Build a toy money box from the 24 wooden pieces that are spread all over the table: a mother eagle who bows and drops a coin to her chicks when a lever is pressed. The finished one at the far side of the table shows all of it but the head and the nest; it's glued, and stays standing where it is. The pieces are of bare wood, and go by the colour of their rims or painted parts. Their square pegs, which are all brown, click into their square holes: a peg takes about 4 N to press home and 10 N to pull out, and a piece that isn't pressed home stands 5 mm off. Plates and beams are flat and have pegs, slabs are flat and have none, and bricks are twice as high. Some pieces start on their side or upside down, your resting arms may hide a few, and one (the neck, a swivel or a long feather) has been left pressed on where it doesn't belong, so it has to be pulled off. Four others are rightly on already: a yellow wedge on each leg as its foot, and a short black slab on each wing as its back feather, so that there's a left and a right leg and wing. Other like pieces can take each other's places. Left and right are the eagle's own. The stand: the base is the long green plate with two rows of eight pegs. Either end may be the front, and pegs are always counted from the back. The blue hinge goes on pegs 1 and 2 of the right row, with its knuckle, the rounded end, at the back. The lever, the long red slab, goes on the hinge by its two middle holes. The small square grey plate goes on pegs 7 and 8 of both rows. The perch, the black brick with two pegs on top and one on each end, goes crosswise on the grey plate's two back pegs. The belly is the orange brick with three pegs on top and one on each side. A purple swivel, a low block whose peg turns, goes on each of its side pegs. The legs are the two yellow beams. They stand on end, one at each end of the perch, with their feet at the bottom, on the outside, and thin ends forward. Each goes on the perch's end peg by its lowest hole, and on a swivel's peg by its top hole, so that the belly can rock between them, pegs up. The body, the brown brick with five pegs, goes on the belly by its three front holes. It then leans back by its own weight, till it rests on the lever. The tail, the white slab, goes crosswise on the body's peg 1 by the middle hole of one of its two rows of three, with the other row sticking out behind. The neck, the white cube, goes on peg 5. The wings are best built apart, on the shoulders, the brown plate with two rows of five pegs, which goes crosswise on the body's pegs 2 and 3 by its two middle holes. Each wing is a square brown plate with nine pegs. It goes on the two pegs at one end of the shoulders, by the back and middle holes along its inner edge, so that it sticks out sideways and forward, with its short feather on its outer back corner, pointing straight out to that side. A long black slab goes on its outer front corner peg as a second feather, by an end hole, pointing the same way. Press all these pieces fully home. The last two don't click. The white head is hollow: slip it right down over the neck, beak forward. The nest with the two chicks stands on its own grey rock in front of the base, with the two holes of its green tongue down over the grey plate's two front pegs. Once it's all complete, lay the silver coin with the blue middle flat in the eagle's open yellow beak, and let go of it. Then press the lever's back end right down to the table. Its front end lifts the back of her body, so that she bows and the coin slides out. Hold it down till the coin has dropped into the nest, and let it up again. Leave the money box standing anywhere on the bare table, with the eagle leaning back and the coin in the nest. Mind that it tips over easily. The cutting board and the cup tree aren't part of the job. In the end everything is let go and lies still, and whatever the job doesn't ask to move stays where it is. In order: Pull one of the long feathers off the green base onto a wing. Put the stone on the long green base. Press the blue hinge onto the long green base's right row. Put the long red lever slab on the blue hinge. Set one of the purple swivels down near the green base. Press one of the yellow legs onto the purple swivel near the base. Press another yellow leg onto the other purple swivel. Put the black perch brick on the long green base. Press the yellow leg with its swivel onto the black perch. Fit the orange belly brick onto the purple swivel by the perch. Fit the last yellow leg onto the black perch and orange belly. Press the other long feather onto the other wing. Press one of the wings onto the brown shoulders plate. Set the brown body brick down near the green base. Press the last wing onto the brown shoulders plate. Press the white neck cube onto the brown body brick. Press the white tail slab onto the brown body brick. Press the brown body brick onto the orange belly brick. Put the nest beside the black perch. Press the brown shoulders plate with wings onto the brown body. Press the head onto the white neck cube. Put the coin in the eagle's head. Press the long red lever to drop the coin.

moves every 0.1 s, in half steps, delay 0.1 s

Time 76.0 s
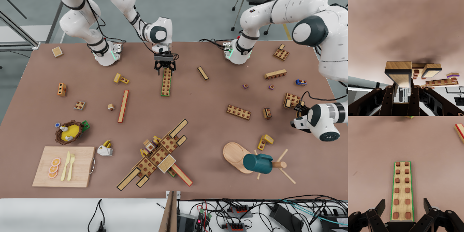C570 R483722408496585447400500508090e407577437 L713721347534560572409502542031e654608387

L496504504
L498504502
hold
hold
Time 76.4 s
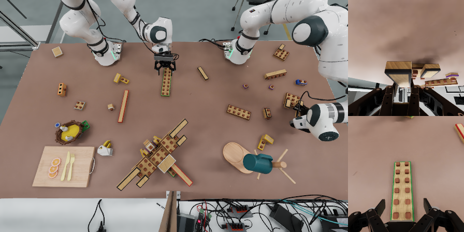C570 R483722408496585447400500508090e407577437 L713721348534560573409501542031e654608387

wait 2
L502506498496502500490
L502512498494502502490
L502516500
L502516502
L504514502
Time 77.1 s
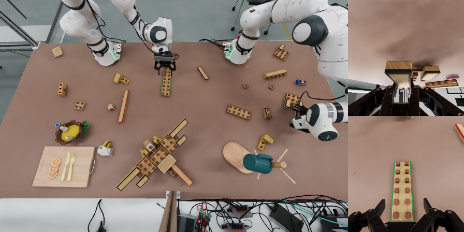C570 R483722408496585447400500508090e407577437 L712723348534561571409501542031e654608387

L504512502
L504512500
L504512500
L504510500
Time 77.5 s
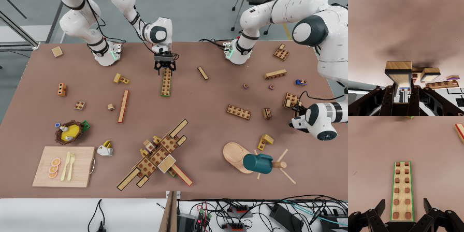C570 R483722408496585447400500508090e407577437 L712724348534562571410500543031e654608388

L504510498
L506510498
L506508498
L506508498
L504508500
L504508500
L502506500
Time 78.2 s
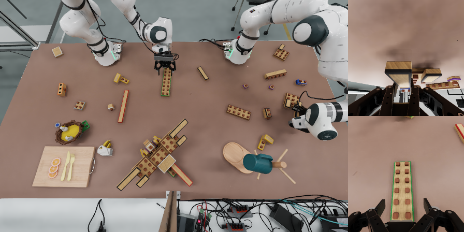C570 R483722408496585447400500508090e407577437 L713725348534562571410500543031e655608388

L500504498
L498504498
L498504498
L498504498
L498504498
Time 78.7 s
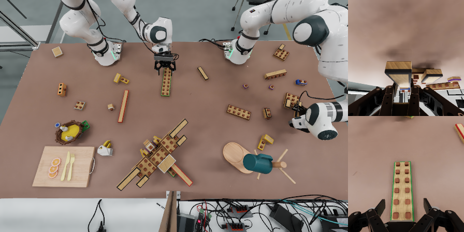C570 R483722408496585447400500508090e407577437 L713725348533562571409501542031e655608388

L498504498
L498504498
L498504498
L498504498
L498504498
L498506498
L498508498
L498510498
L498512498
L498514498
L498518498
L498520498
L498520498
L498520498
L498520498
L498520498
L498520498
L498520498
L498520498
L498520498
L498514498
L498508498
L500502500
L500496500
L500490500
L500486500
L498480496
L496474494
L496474494
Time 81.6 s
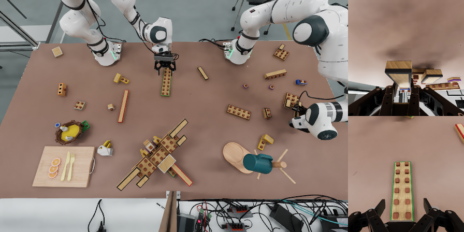C570 R483722408496585447400500508090e407577437 L713725348534562571409501542031e655608388

L498474496
L502474498
L504474498
L504474500
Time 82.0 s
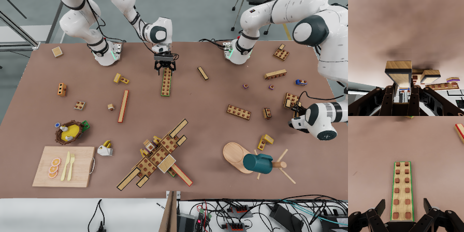C570 R483722408496585447400500508090e407577437 L712725347534563570409501542031e655608388

L504474500
L504474500
L504478500
L502484500
L502492500
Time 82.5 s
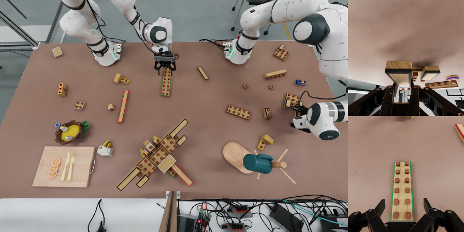C570 R483722408496585447400500508090e407577437 L712722347534563570409502542031e655607388

hold
L500504502
L500506502
L500506502
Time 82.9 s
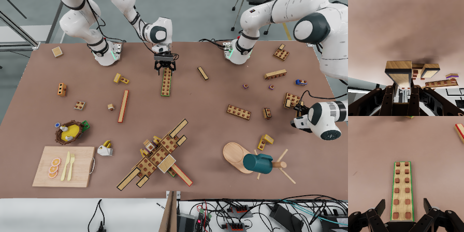C570 R483722408496585447400500508090e407577437 L712721347534562570409502542031e654606388

L500506502
L500506502
L500506502
L500504502
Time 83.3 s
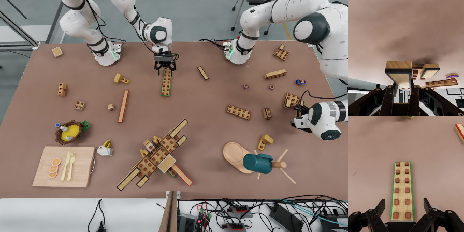C570 R483722408496585447400500508090e407577437 L712721347534562571409501542031e654607388

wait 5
L502504498
L500508498
L500514498
L500516498
L502518498
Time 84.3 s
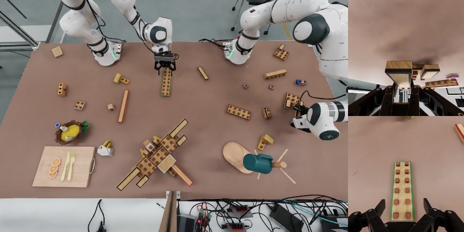C570 R483722408496585447400500508090e407577437 L712722348534562571409501542031e654607388

L502518496
L502516494
L502514492
L502510492
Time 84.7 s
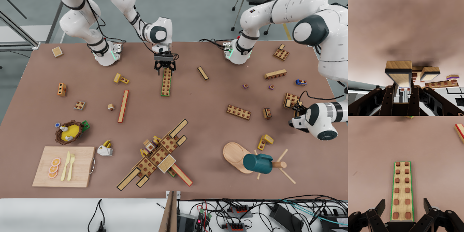C570 R483722408496585447400500508090e407577437 L712724348534561571409500542031e655608388

L504508492
L504508492
L505508490
L502506492
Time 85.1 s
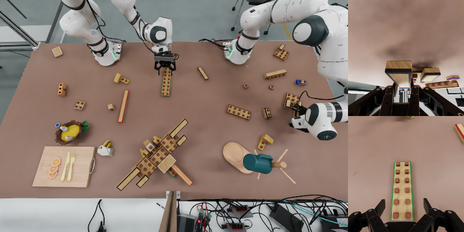C570 R483722408496585447400500508090e407577437 L712724348534562571410500543031e655608388

L502504494
L500502496
L500502496
hold
hold
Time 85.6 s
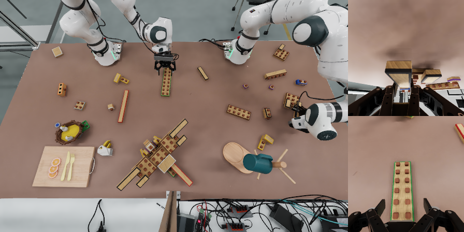C570 R483722408496585447400500508090e407577437 L712725348534562571410501543031e655608387

hold
L500502500
L500504500
L500506500
L500508502
L498510502
L498514502
L498516502
L498516502
L498516502
L498516502
L498516502
L498516502
L498516502
L498516502
L498516502
L498512502
L500506500
L500502500
L500496500
L500490500
L500486500
L500478502
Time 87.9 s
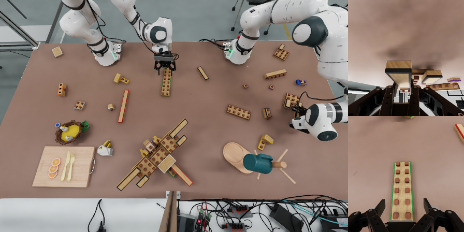C570 R483722408496585447400500508090e407577437 L713725347534563570409502542031e655609387

L498472502
L496470506
L492470508506498502490
L491472510506500502490
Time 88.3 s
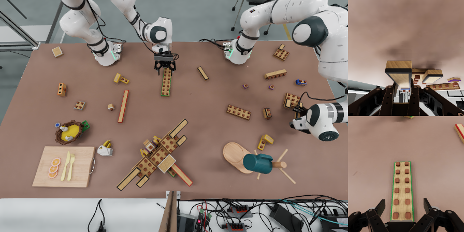C570 R483722408496585447400500508090e407577437 L713724346534563570409502542031e655609387

L491476510
L494480508
L494482508
L495482510
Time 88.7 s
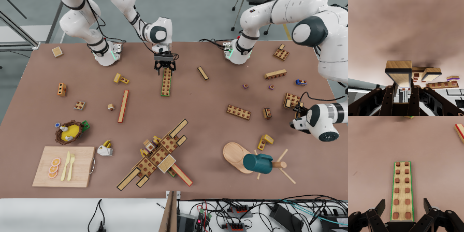C570 R483722408496585447400500508090e407577437 L713723346534562571409502542031e654609387

L496484508
L496486506
L496490504
L494496504
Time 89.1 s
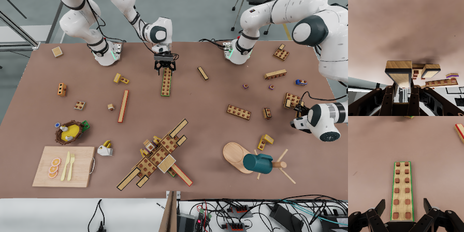C570 R483722408496585447400500508090e407577437 L713721347534561572409501542031e654608387

L494502506
L494504506
L496506506
L496504504
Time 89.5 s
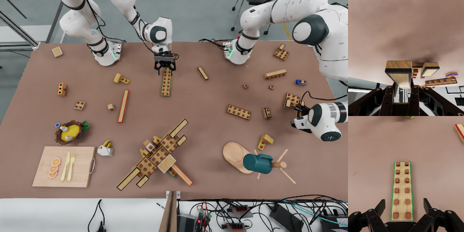C570 R483722408496585447400500508090e407577437 L712720347534561572409500542031e654608388

hold
hold
hold
hold
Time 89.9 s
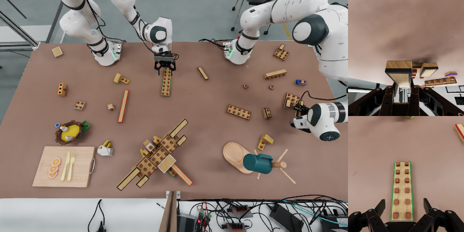C570 R483722408496585447400500508090e407577437 L712720347533561572409500542031e654607388

hold
hold
L502504498
hold
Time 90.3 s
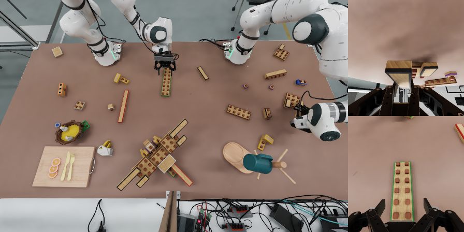C570 R483722408496585447400500508090e407577437 L712720347534561572409500542031e654607388

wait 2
L502504498498498500490
L500508494496498500490
L500514496
L502516498
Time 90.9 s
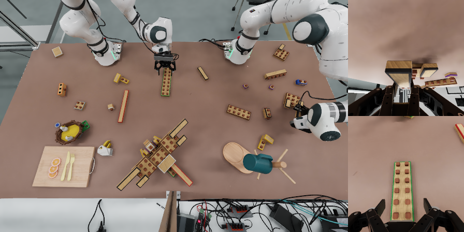C570 R483722408496585447400500508090e407577437 L712721347533562571409500543031e654607388

L502518500
L504520500
L504518500
L504516498
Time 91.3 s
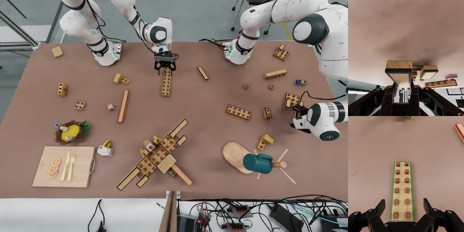C570 R483722408496585447400500508090e407577437 L711722347533563570410500543031e654607388

L504514498
L504512498
L504512498
L504512498
L504512498
L504508496
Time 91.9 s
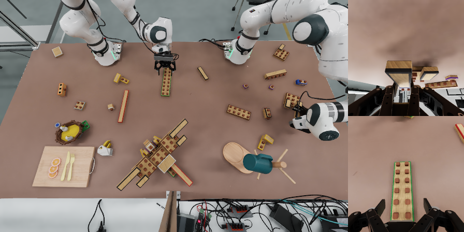C570 R483722408496585447400500508090e407577437 L712723347533563570409501542031e654607388

L502504494
L502500492
L502498492
L502496494
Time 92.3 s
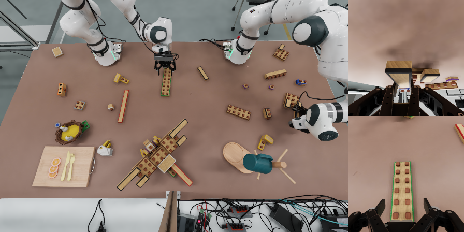C570 R483722408496585447400500508090e407577437 L712724347533563571409501542031e655608387

hold
hold
hold
hold
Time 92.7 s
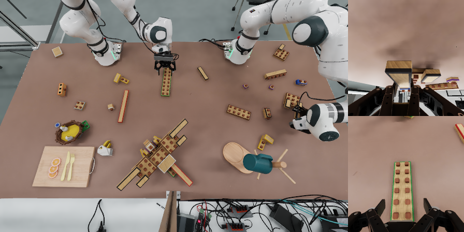C570 R483722408496585447400500508090e407577437 L712724346533563570409501542031e655609387

hold
hold
hold
hold
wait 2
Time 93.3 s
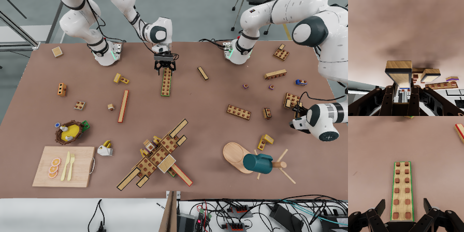C570 R483722408496585447400500508090e407577437 L712724347533562571409501541031e655609387

L498502500
L500502500502500498490
L500504500
L500506500
L500506498
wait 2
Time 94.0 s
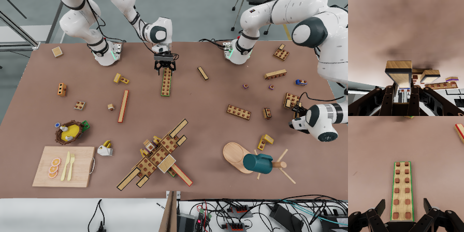C570 R483722408496585447400500508090e407577437 L712725347533562571409501541031e655610387

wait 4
L500500500
L500502500
L502504500
L502506500
L502508500
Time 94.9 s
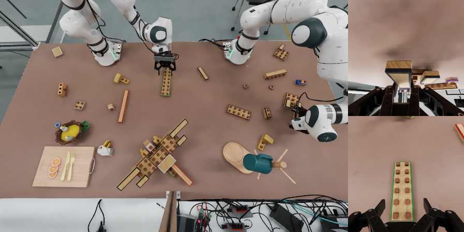C570 R483722408496585447400500508090e407577437 L711725346533562571409501541031e654610387

L504510500
L502512500
L502512500
L502512500
L502512500
L502512500
L502512500
L502512500
L502512500
L502512500
L502508500
L502506500
L500500500
L500496500
L500490500
L500484500
L504478504
L509472511498502502490
L509472511
L509472511
L507476510
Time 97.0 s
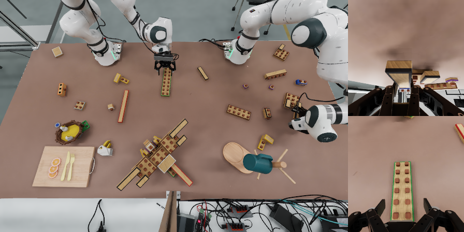C570 R483722408496585447400500508090e407577437 L712725346533562571409502541031e654610386

L505478510
L503482512
L501486512
L501494510
